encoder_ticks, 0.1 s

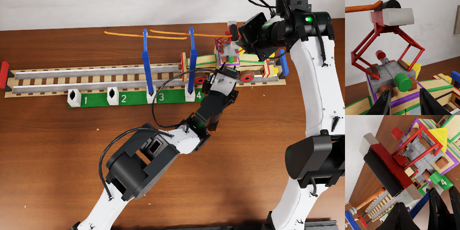R joints 1 116 122 -65 -22 58, 495 -178 256, 47 39 -79, -62 -50 -61, 0. L joints -48 135 78 60 -23 2, 468 -160 162, 91 -42 5, -42 -91 0, 29. Camera 29 22 899, 37 -1 -93, -4 -100 0
2063,3371,3436,1310,1795,2704,0,1507,3584,2932,2736,1789,2075,29

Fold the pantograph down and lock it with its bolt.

2063,3367,3435,1311,1796,2705,0,1507,3584,2932,2736,1789,2075,28
